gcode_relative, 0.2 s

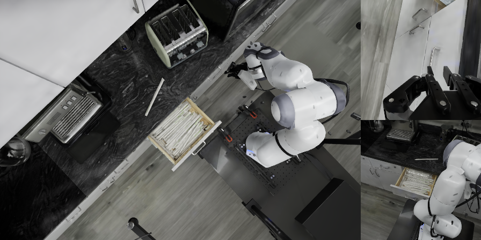R 428 -165 -35, 43 41 -80, 82 18 54, 26. Camera 342 318 1239, 7 -6 -100, -70 -72 0

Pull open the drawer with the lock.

G91 G1 X4.2 Y-0.8 Z-15.1 A0.9 B-0.6 C-3.1 S25.8
